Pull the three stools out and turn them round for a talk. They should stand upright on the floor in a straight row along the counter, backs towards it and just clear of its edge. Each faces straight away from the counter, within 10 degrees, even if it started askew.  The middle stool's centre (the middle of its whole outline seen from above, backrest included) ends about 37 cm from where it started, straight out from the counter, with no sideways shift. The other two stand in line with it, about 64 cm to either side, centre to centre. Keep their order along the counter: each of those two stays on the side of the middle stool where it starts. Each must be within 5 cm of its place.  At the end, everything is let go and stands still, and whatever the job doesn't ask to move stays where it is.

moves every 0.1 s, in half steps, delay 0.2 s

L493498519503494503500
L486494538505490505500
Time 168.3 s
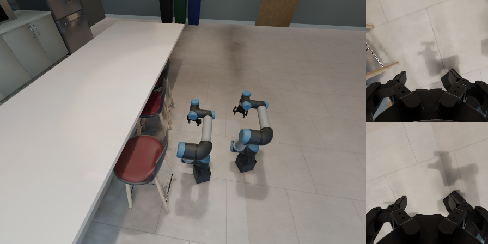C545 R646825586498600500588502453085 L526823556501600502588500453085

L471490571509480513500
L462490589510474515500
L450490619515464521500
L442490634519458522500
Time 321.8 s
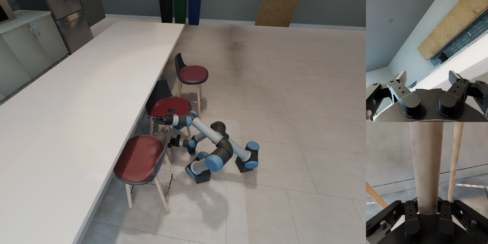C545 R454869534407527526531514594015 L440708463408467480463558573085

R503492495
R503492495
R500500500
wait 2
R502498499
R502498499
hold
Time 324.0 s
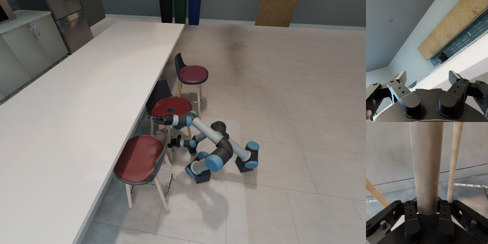C545 R456870534407528525530514594015 L440708463408467480463558573085

R520492493
R522492493
R522492495
R524492496
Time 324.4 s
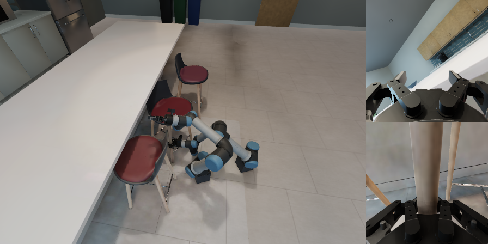C545 R459870533407528525530514594015 L440708463408467480463558573085

R523492498
R523490498501500498500
R523490500
R523490500
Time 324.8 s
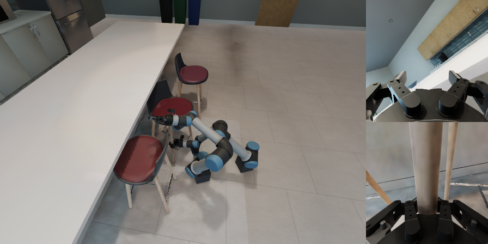C545 R463870532407528525530514594015 L440708463408467480463558573085

R524490502
R524490502
R526488503
R526488503500502500500
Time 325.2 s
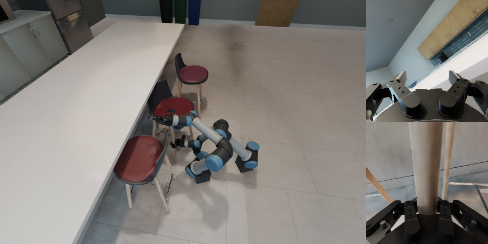C545 R467869532408530525530514594015 L440708463408467480463558573085

R526488505
R526490505502504501500
R527488507
R527488507502504501500
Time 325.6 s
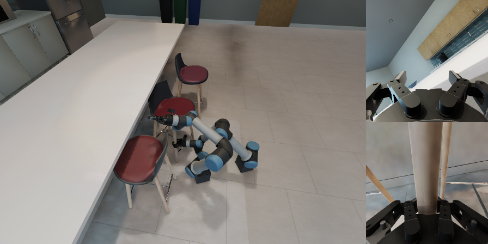C545 R471869533408530525531513594015 L440708463408467480463558573085

R527488507
R527488507501504498500
R529488510
R529488510502504501500
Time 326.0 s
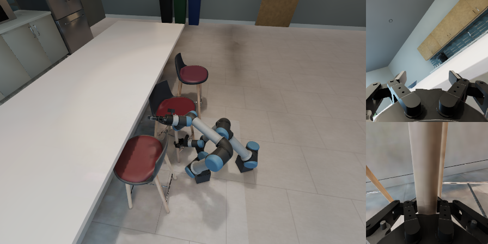C545 R476869533409531527532513594015 L440708463408467480463558573085

R529488510502504501500
R529488510502506501500
R530488512501506498500
R529488514502506501500
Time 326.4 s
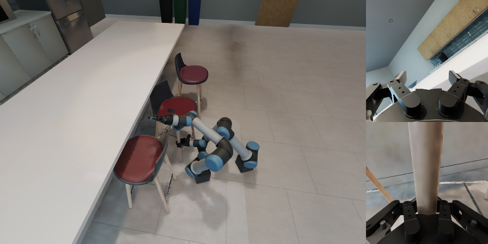C545 R481868534410532529534512593015 L440708463408467480463558573085

R531488514502506501500
R531490514502506501500
R533490515501506498500
R533490517501508498500
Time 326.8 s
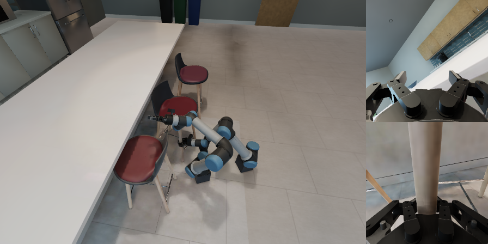C545 R486867536411532532537511592015 L440708463408467480463558573085

R532488519502508499500
R532490519502508501500
R534488519502508501500
R534490519502508501500
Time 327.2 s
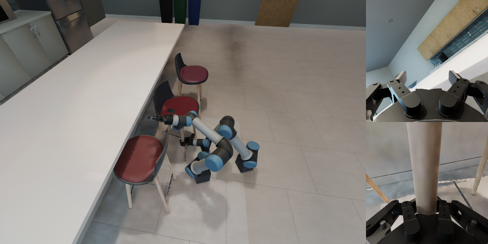C545 R491867538413534535540510591015 L440708463408467480463558573085

R534488521502508499500
R534490521502508499500
R536490522502510499500
R538490522502510499500
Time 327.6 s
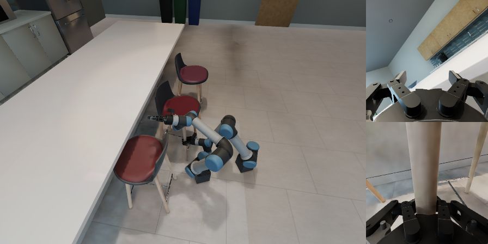C545 R497866541414534539544509589015 L440708463408467480463558573085

R537490524502510499500
R539488525502510499500
R538490527502512499500
R538488527502512499500
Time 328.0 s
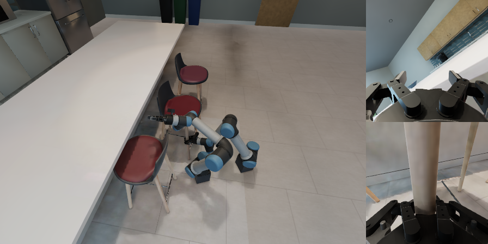C545 R503866544417535543549507587015 L440708463408467480463558573085

R538490529502512499500
R538490527502512499500
R535490526502512499500
R531490523502510499500
